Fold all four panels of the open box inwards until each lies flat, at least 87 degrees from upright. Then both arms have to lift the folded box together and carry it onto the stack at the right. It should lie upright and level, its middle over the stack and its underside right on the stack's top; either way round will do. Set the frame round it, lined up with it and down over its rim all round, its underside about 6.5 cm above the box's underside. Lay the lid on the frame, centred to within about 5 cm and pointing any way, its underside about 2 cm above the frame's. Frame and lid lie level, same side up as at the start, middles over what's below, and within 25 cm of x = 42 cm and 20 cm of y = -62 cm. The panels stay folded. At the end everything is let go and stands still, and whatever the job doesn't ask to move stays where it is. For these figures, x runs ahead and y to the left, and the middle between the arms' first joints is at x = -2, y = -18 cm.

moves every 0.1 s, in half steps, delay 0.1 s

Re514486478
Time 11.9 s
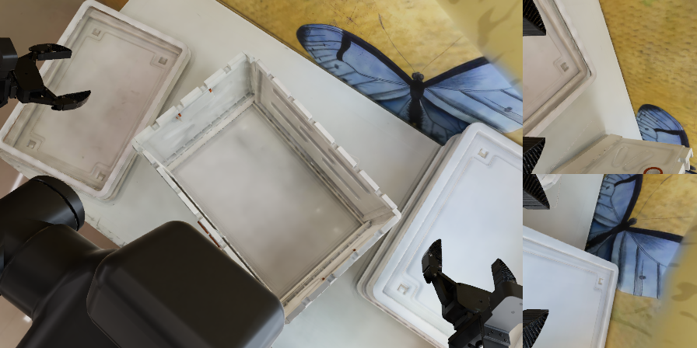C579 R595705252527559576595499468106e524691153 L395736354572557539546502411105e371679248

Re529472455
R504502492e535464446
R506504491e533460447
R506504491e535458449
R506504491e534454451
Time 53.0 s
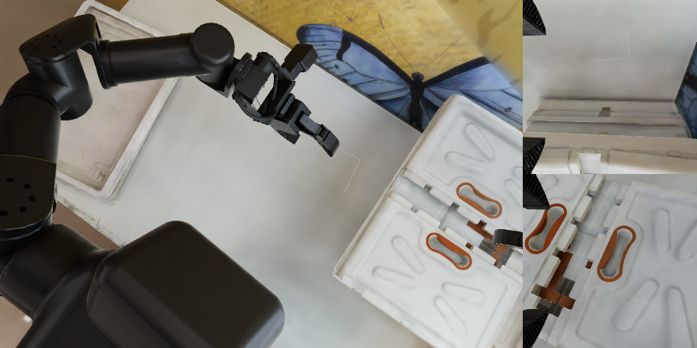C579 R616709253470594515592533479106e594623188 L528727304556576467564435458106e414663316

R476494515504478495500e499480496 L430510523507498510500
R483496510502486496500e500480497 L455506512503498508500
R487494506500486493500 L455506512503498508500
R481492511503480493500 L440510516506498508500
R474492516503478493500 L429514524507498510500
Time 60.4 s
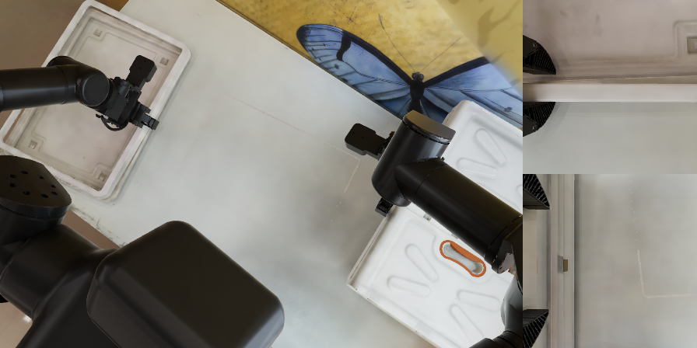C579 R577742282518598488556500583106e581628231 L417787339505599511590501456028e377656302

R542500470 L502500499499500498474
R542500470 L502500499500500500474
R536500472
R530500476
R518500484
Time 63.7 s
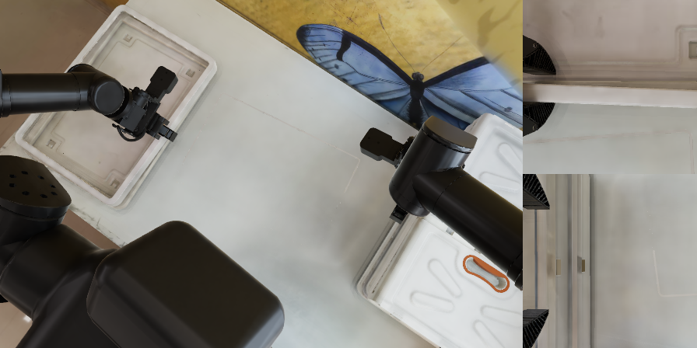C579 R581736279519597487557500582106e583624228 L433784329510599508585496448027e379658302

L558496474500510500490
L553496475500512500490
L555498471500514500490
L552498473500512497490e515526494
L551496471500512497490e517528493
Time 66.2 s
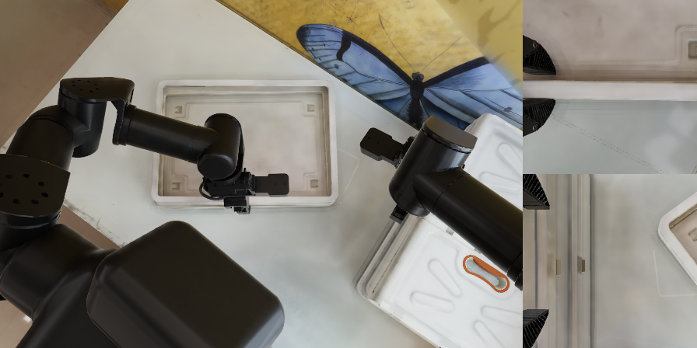C579 R581736279519597487557500582106e583624228 L488784282513599495495495400027e419678305

L515496494501536502490
L514496500501538502490
L514496502502538499490e530482515
L511498505502536499490e526480516
L510498503501534502490
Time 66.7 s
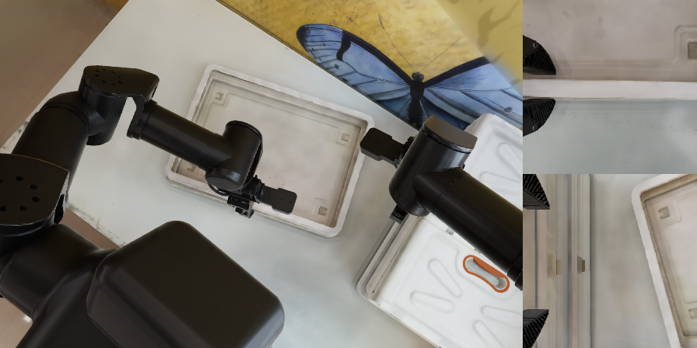C579 R581736279519597487557500582106e583624228 L492784280510599491463495407027e427674309

L509498506501528502490
L507498510502524499490
L503500510502516499490
L503498508503510500490
L503500505
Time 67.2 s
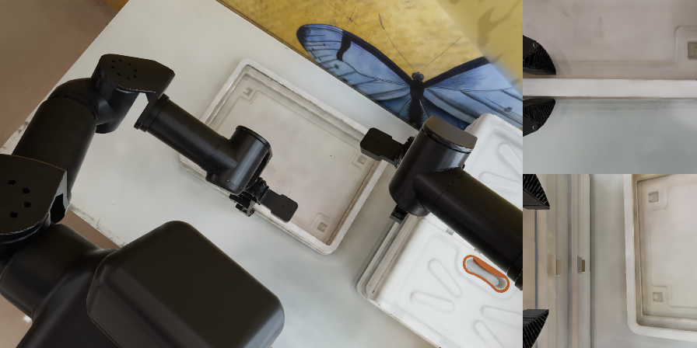C579 R581736279519597487557500582106e583624228 L493784281508599490446496416027e432670311

L502504503
L499506506500500500536
L499508506500500500536
L499506506500500500532
L498506504500500500515
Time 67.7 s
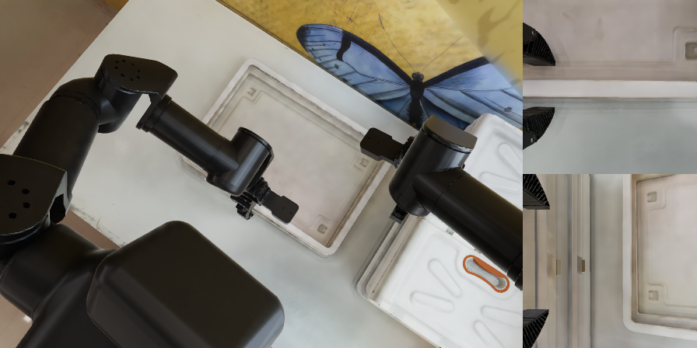C579 R581736279519597487557500582106e584624227 L494785281509599490445496417058e433670312

R487496492501500502500 L498490504501500502505
R476492483503498505500 L496474505
R458486476506498508500 L500454507
R445480468507500510500 L501440512
R449482473507498510500 L503446510500498497500
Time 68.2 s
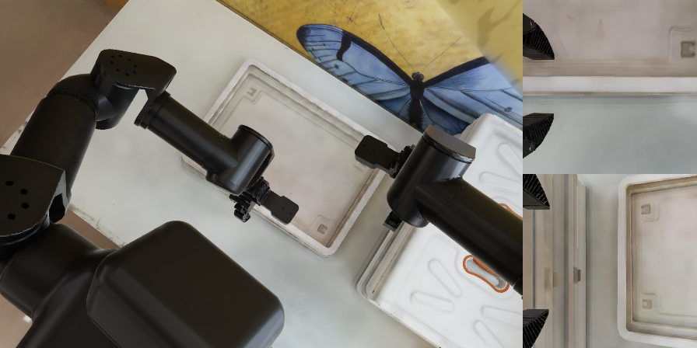C579 R574734273514599491557500582106e586624222 L493777280507599489445495417062e430667313

R445486475507498510500 L494450519498494494500e456484514
R438488471507500510500 L480452527499492491500
R439490472505498511500 L477456523499492491500
R435500485506498513500 L468464528495490486500
R429508494508500511500 L461466542493484480500
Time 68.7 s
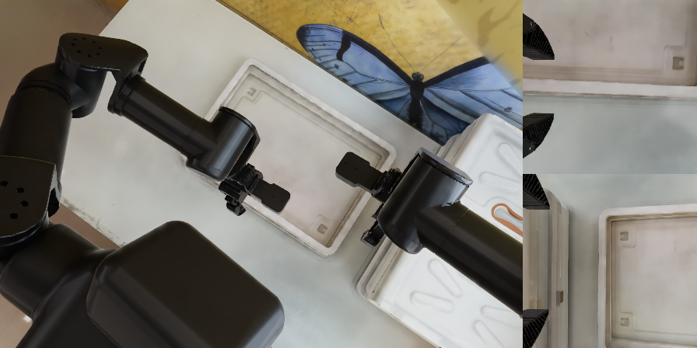C579 R559731267505600497556500583106e589626216 L490766284518598487449498414062e416661316

R432512494507500510500 L452472546494484485500
R433516499505498511500e494522509 L455472540494486485500
R429520504506498513500e492520516 L454472542494486482500
R431520507507498510500 L451474545494484482500
R430520505507500510500 L450476543496484483500
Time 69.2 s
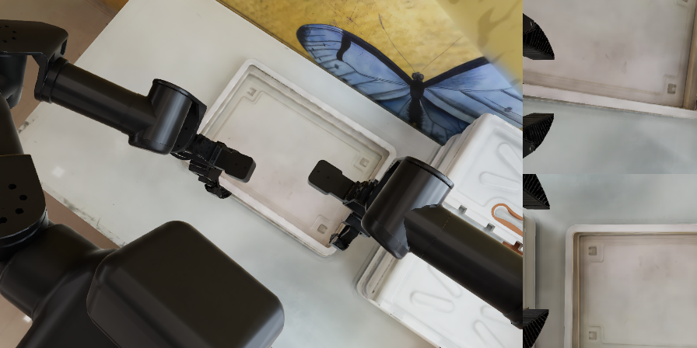C579 R540735268495600504556499583106e588634218 L478757296538591485463500407062e389649313

R426520506506500513500 L444476542495484486500
R429520504505498511500 L443480540495484489500
R429520504505498511500e487524519 L442482543497482490512
R427520505506500513500e486524518 L439484546500480493512
R432522504507500510500 L434486545499482496509
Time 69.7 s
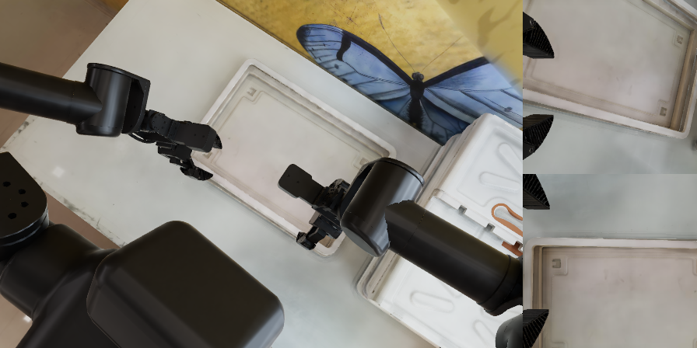C579 R524738270486599510556499583106e585641221 L466752306549587489475501403070e373640305

R457516498502500506500 L460494526498490497500
R458516503503500508500 L458494530500488497511
R446520511506500508500 L448488537499484496510
R434526507505498511500 L431488549499480496508
R456518504503500508500 L456494528500488497500
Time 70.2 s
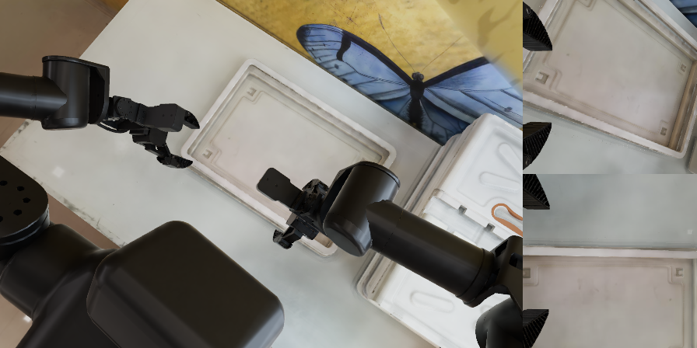C579 R510743272479597514555500583106e582647224 L455748314555583494488501401083e365633297

R465524510505500507500 L455494530500488500511
R455534520506500508500 L448486537499484496510
R447540518504500509500 L433486547499482496508
R467528509502500506500 L454494528499488498500
R474526509502500506500 L461496528500490497511e495480493
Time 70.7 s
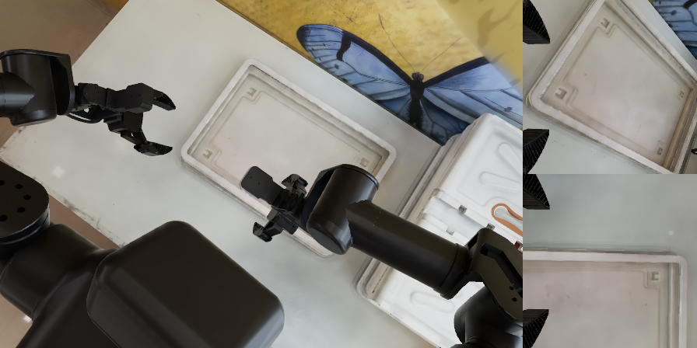C579 R501749276473595519555499583106e578654226 L444745322558581500499501400094e360628292

R472528515503500508500 L462492527500488497510e497478495
R469528512502498506500 L452496529500488500508
R477524509501498504500 L463494521499492498500
R480520507501500504500e487524499 L471496521500492500500
R485516503e489522495 L478498513500494500500
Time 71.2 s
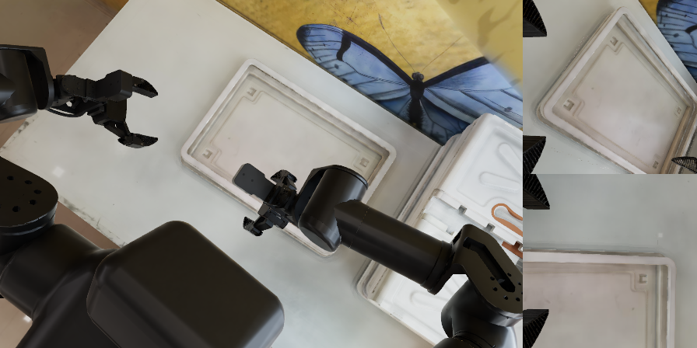C579 R496755280469593521555500584106e575658227 L437743327561579504507500400104e359624290

R484512502501500502500 L481498511
R487510506 L480498509500496500500
R491510504502500503500 L481498511
R491510501 L483500510500496500500
R493512500 L484500509
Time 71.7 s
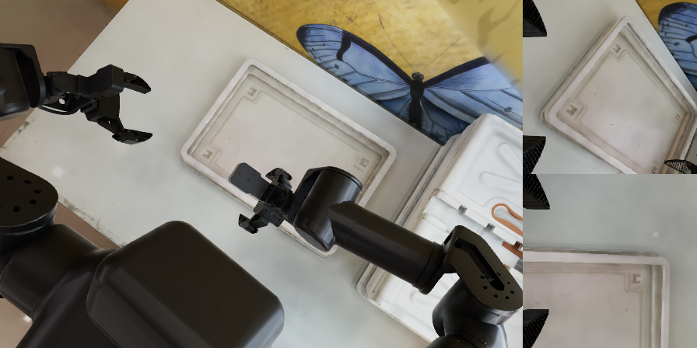C579 R493756281467592523555499584106e573661227 L434742330562578506509500400104e358624289

R491510501 L481500508498496501500
R491508501 L484498509
R494506499 L489500505
R497504500 L493500505
R499502498 L493500505
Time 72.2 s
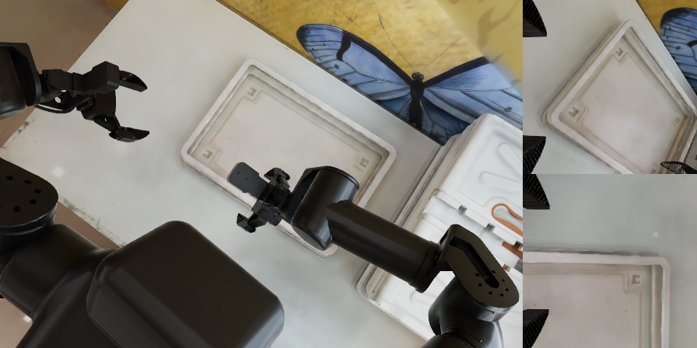C579 R492758282467592522555499583106e572661228 L433742330562578506511499401104e358623289

R498502497 L493500505
R498502497 L495500503
R498502497 L497500502
R499502498
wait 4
R499518498500502500479
R500536497499502498479
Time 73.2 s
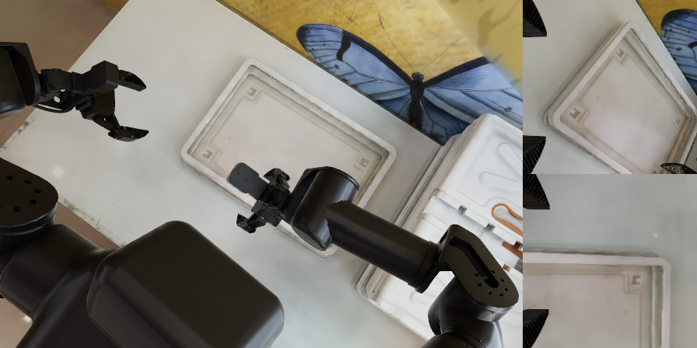C579 R491759282467591523555499583103e571663228 L432742331561579506511499401104e358623289

R503558493495502496460
R501568494494504495460
R500550493497502495471
R501546494498500497485
R503552500499500498495
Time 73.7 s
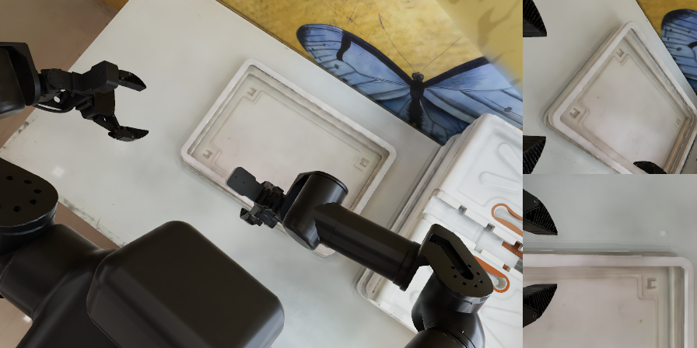C579 R492772282470593521556499583054e566668228 L432742331561579506511499401104e358623289

R502554496e480530489
R501546494e482528486
R498528497
R498516501
R501508502500502500460
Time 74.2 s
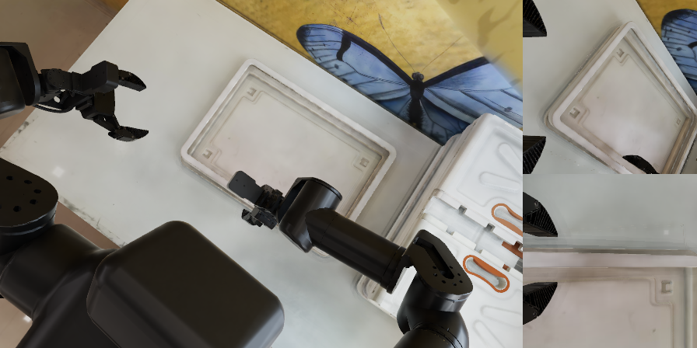C579 R492781281471593521557500582053e563673227 L432742331561579506511499401104e358623289

R502504499500502500460
R500500500500500500460
R501500502500500500474
R501500502500500500483
R501498502500500500483
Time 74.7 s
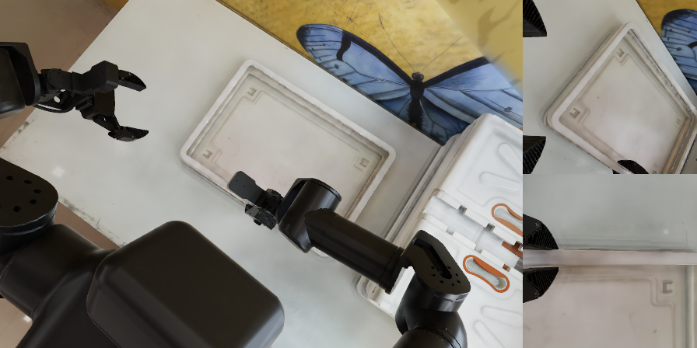C579 R492782281471593521557500582018e563673227 L432742331561579506511499401104e358623289

R501500502500500500483
R501492502
R501486502
R501466502
R502452506
R501436512
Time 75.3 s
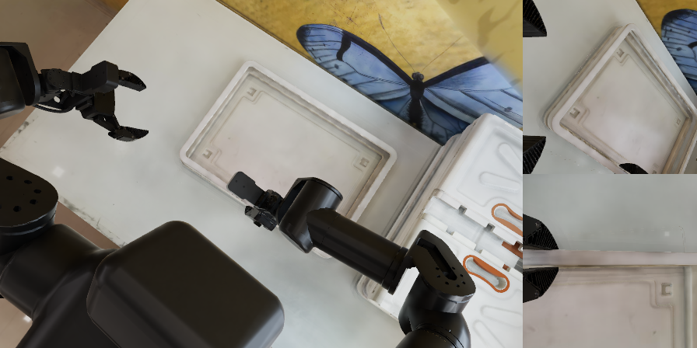C579 R492777280470594519557501582018e564671227 L432742331561579506511499401104e358623289

R501428509
R501438512e515488494
R501454512e510496493
R499476506
R497492500
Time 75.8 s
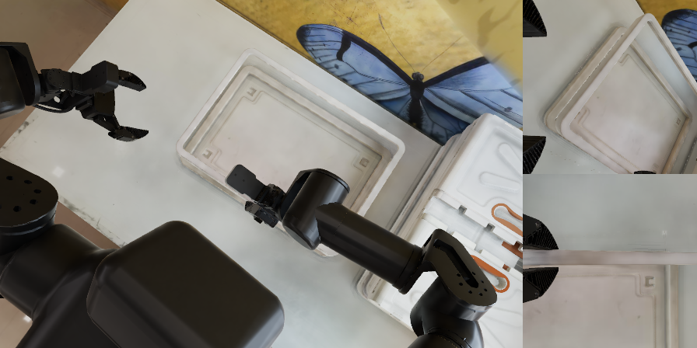C579 R492765281471593520557500582018e568668226 L432742331561579506511499401104e358623289

hold
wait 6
R498490501
R497480502
R495460503500502500490
R495446506
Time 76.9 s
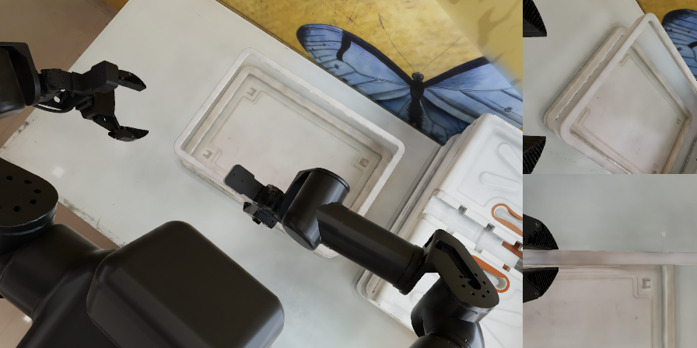C579 R491761280471594519557501582018e568668226 L432742331561579506511499401104e358623289

R490426510503504500490
R489414508
R487410509503504500490
R488414511503504500490
R486420512504504502490
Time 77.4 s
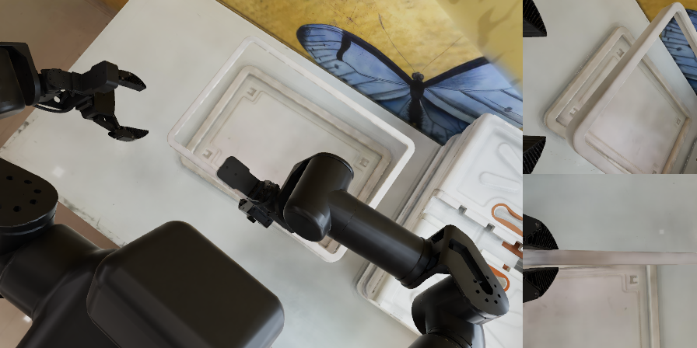C579 R489741280472594521560500580018e569665229 L432742331561579506511499401104e358623289

R487428506
R487434506501504502490e506458530
R490436510e513440535
R501438512502504496490
R499438506
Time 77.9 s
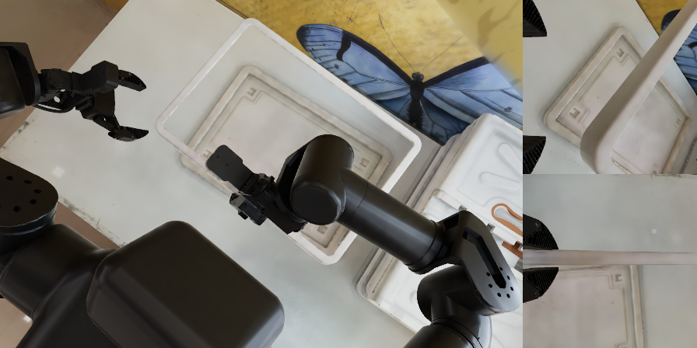C579 R486724280472593522563501578018e570657234 L432742331561579506511499401104e358623289

R501440504502506499490
R503442505504510499490e518438514
R510448497502514499490e523442505
R520454493500516497490
R529466489502522499490
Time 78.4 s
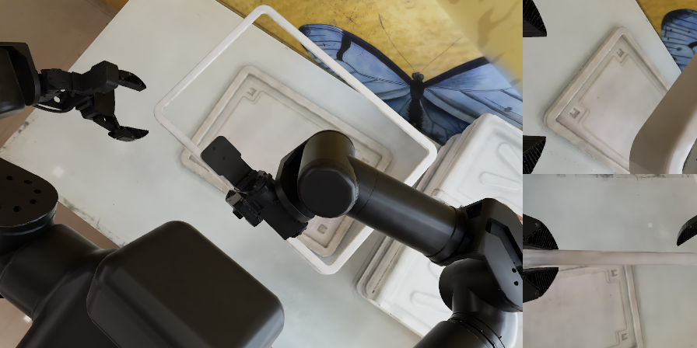C579 R487709279475593526572501569018e575646235 L432742331561579506511499401104e358623289

R536474485502528499490
R544486479500532497490
R548492478500532500490
R553496477500532500490
R557496479500534500490
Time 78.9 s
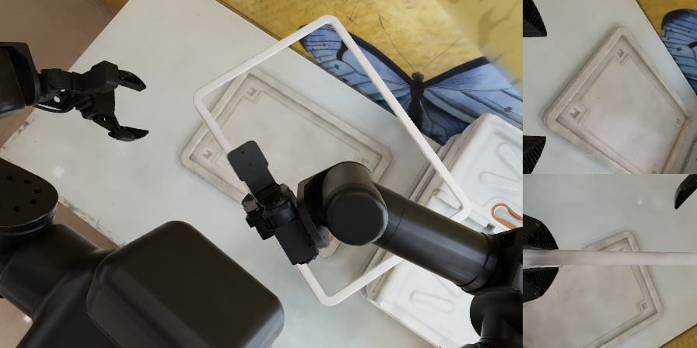C579 R498705275483593532588500547018e582643225 L432742331561579506511499401104e358623289

R557494479498534501490
R559494483498534501490
R563494485500534500490e529476438
R566494485500534500490e527470434
R571494489500532500490
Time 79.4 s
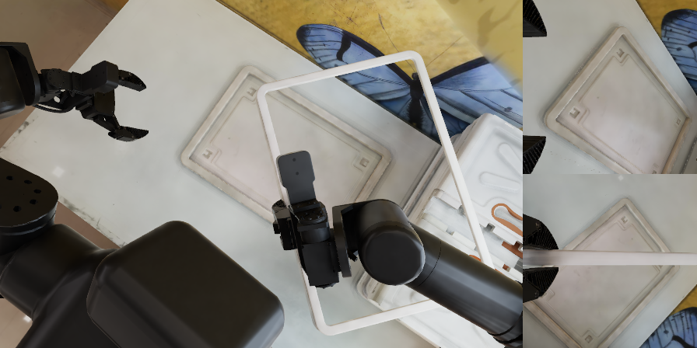C579 R514704271493593535598501518018e589641209 L432742331561579506511499401104e358623289

R572496491500534500490
R544498496502520499490
R543500499500518500490
R560500502500524500490e509478457
R548500502500520500490e507478468
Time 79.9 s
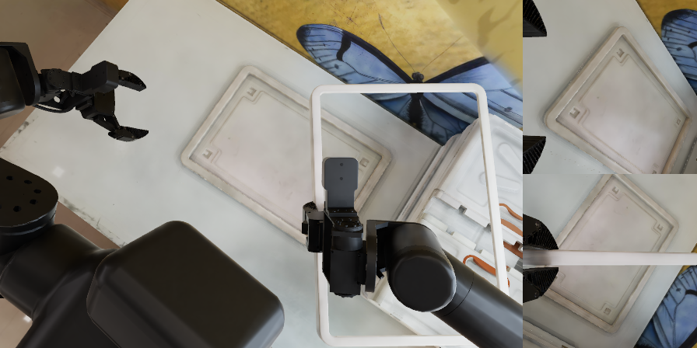C579 R530703269502593536600501494018e593637195 L432742331561579506511499401104e358623289

R551502506499518498490
R563504509500522500490
R556502509500518500490
R554502511502518499490
R564502514502522499490
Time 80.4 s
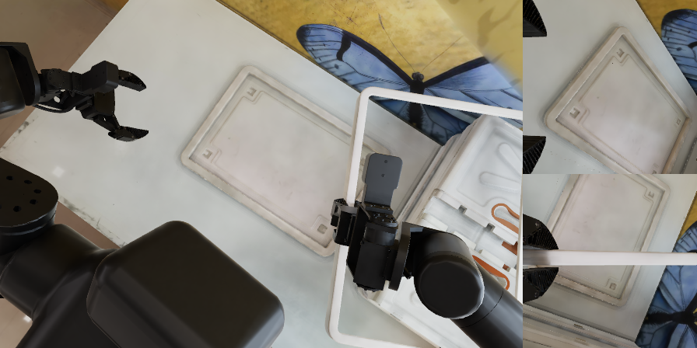C579 R542704271507593535598500479018e593634188 L432742331561579506511499401104e358623289

R557502511500520500490
R557504511500518500490
R567504511500520500490
R561502510500520500490
R561502510500518500490
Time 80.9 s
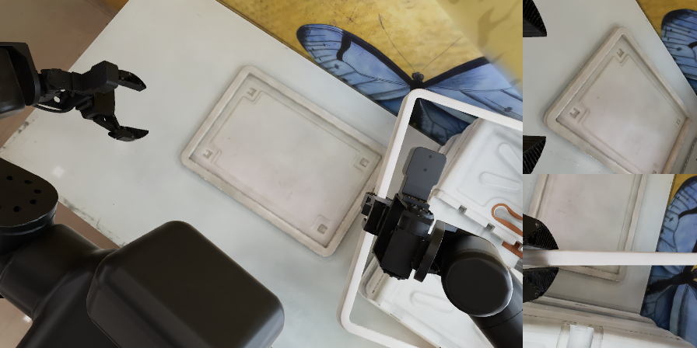C579 R557705273514594532593500462018e593633183 L432742331561579506511499401104e358623289

R569504510503520500490
R563502509502518499490
R562506505500516500490
R567510504500516500490
R558508503502514499490
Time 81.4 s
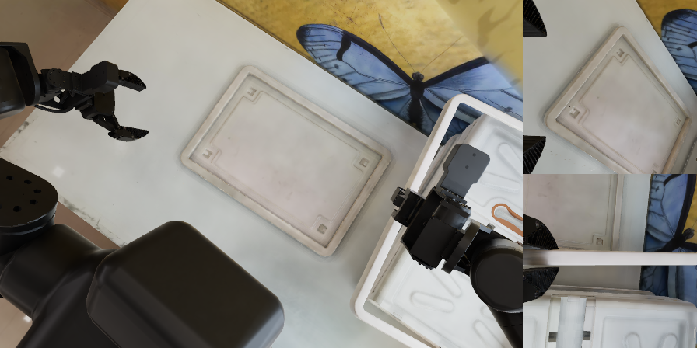C579 R573707275518594531586500449018e593632180 L432742331561579506511499401104e358623289

R547510501500508500490
R542512497500506500490
R542512497500506500490
R528510498500504500490
R522510497
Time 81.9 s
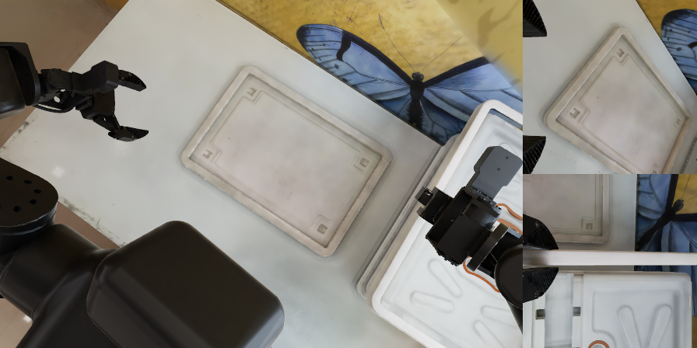C579 R583709275520593530583500444018e593632177 L432742331561579506511499401104e358623289

R518512494
R518512494
R515510497
R512508496
R508506497
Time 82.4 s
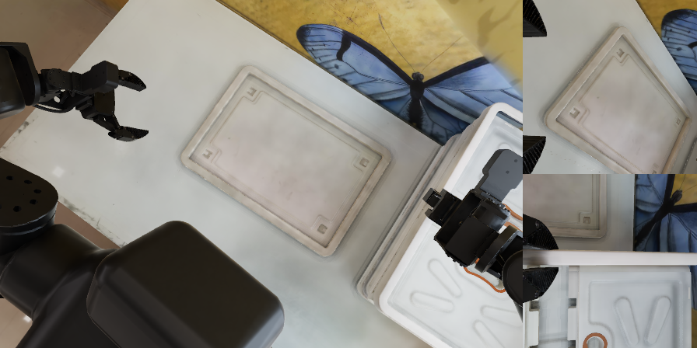C579 R587711274520593530583500444018e593632177 L432742331561579506511499401104e358623289

R508506497
R510506497
R512508496
R508506497
R503504498
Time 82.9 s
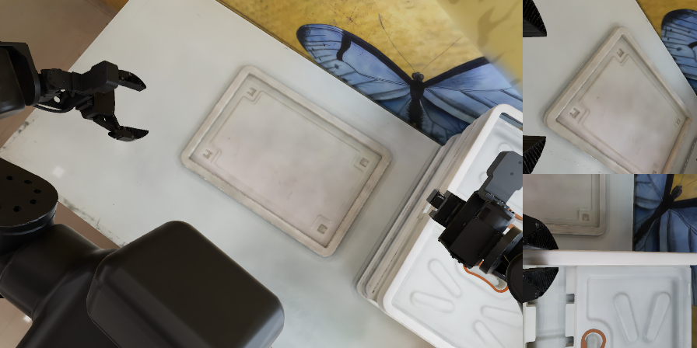C579 R588712273520593530583500444018e592632176 L432742331561579506511499401104e358623289

hold
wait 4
R499504498502502496490
R499508496504502495490
R494516492505500494490
R496518491507500493490
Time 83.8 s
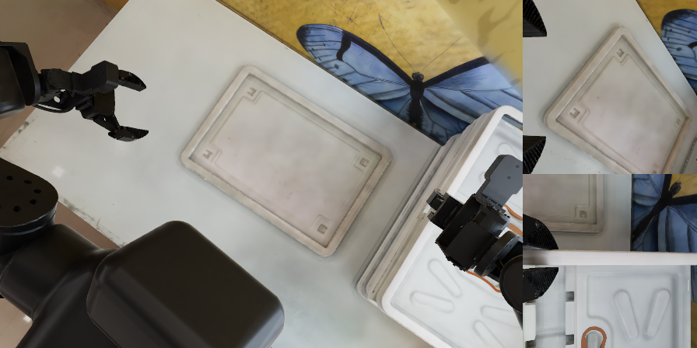C579 R589713273524591533582499443018e592632175 L432742331561579506511499401104e358623289

R491522491
R494524495
R501516504
R504510512
R508504514
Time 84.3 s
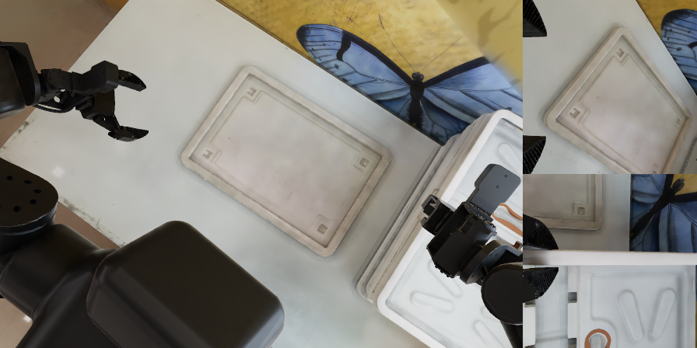C579 R589718273525591534582498443018e592633174 L432742331561579506511499401104e358623289

R506502513
R503506508498500501490
R501510504495500503490
R500514503495500503490
R500512503495500503490
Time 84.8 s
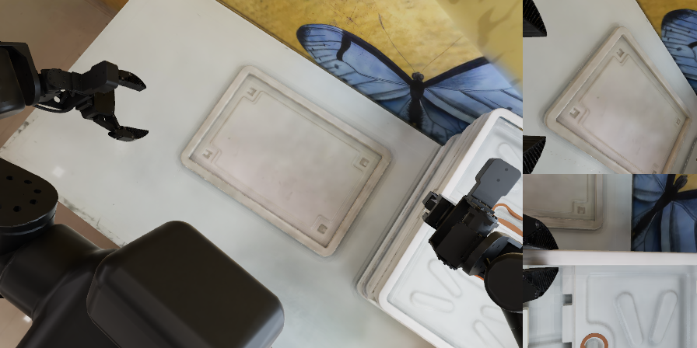C579 R590720274524592531582498443018e592634177 L432742331561579506511499401104e358623289

R498508501
R500506503
R498506501498500501490
R498508501
R498510501
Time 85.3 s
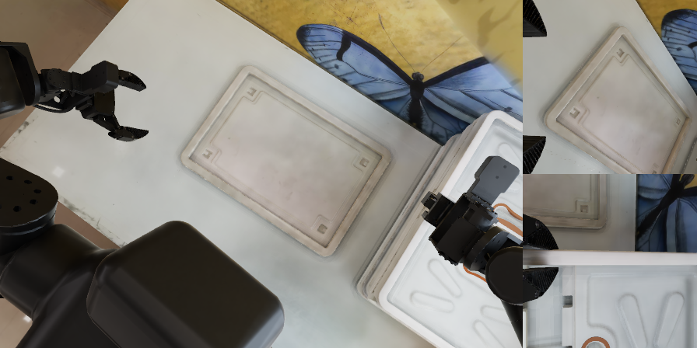C579 R590722274522593529582498443018e592635178 L432742331561579506511499401104e358623289

R497512500
R497508500
R497506500
R496504498
R496504498
R496506498
R499506498
R497504500
R496504498
R498504497
R498504497
R496504498
R496504498
R498504497
R496504498498498501523
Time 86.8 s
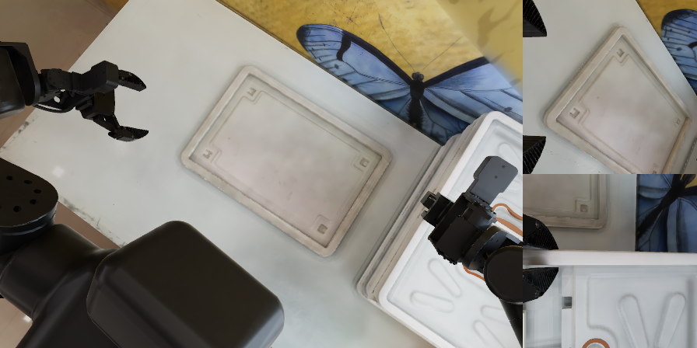C579 R590723274523593530582498443018e592635179 L432742331561579506511499401104e358623289

R496504498498498501522
R499504498498500501519
R501500502500500500508
hold
hold
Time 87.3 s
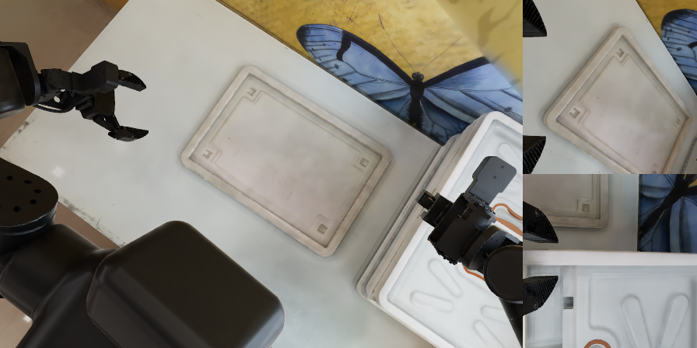C579 R590724274522593529582498443039e592635179 L432742331561579506511499401104e358623289

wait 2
R498486501
R500474500
R498452504
R493436505502496499500
R467446509503484500517
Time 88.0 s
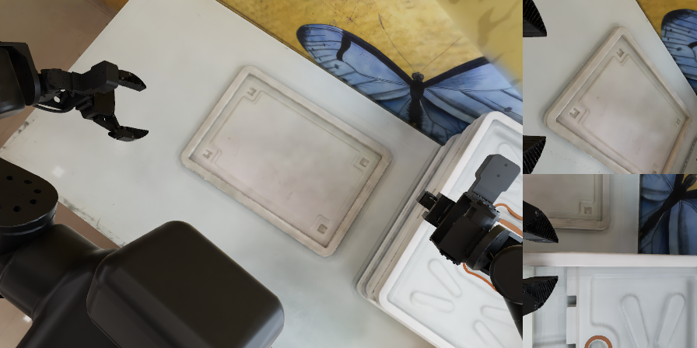C579 R588717273521594528583498445039e593634178 L432742331561579506511499401104e358623289

R445462509504478499517
R459482505503486500513
R459494505502482499525
R443500506502476499521
R431502507501474502515
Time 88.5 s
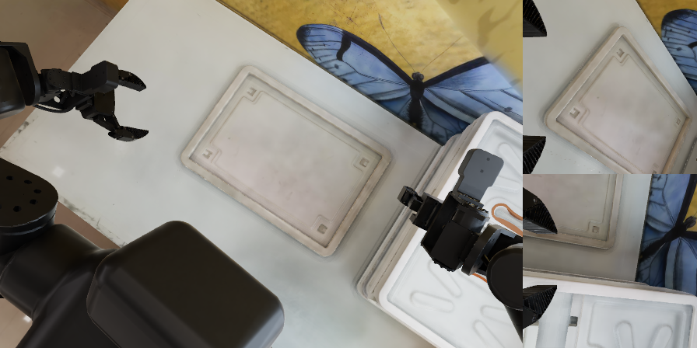C579 R576712275516593534592499461069e593633179 L432742331561579506511499401104e358623289

R429504504501474502526
R428506502500472500522e499520520
R431506503500474500516e499522520
R435512505501474502516
R431518503501472502511
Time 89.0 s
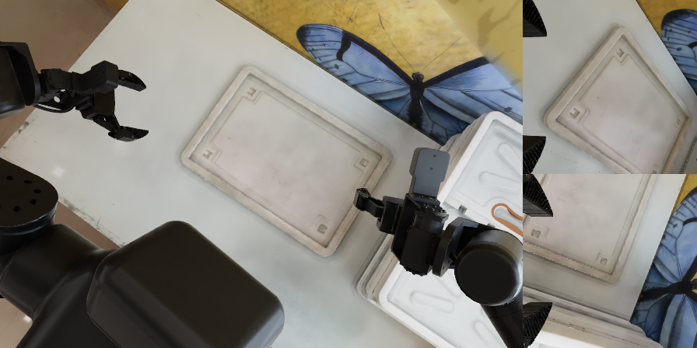C579 R558714276507593537599499484097e593636184 L432742331561579506511499401104e358623289

R437520501500476500508
R438528500500474500500
R437536501501472502500
R439536497498474501500
R440538496498474501500
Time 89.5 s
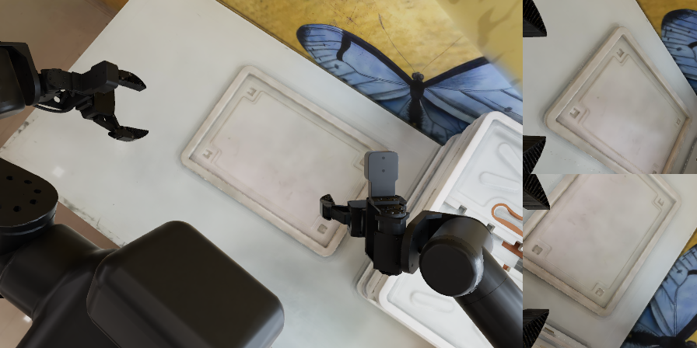C579 R541722277497592538599499510105e592642192 L432742331561579506511499401104e358623289

R438538500501474502500e489536530
R442538497498476501500e488538528
R440536498498474501500
R440536501501474502500
R443538499501476502500
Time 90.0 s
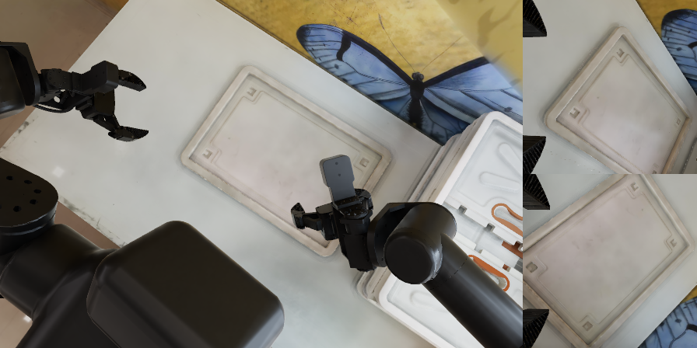C579 R527731277488592537595500531105e589649200 L432742331561579506511499401104e358623289

R442538497498474501500
R439540497498472501500
R442536497500476500500
R443538496500476500500
R440540498500472500500
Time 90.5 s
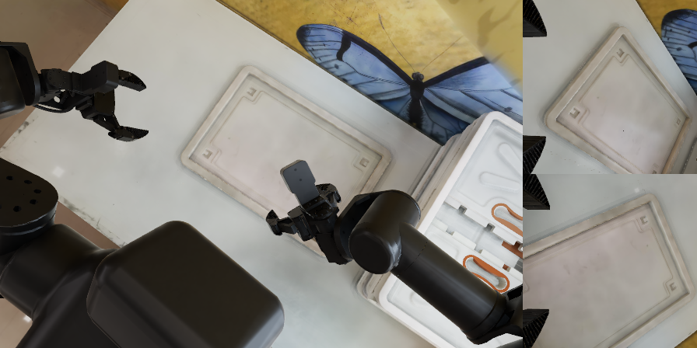C579 R512740278479592534585500553105e584655209 L432742331561579506511499401104e358623289

R444538498498474501500e473534531
R447542501498474501500e470534531
R449548507501474502500
R456546507500476500500
R467544506498480501500
